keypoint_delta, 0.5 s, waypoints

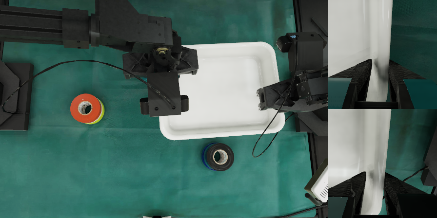R 291 565 106, -1 100 0, 100 1 7, 17. L 10 560 173, 1 100 0, -100 1 -8, 15. Camera 676, 3 99 16, 100 -3 0

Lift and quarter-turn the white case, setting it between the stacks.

R424490551521499492480499511 L431491386523499491484499510
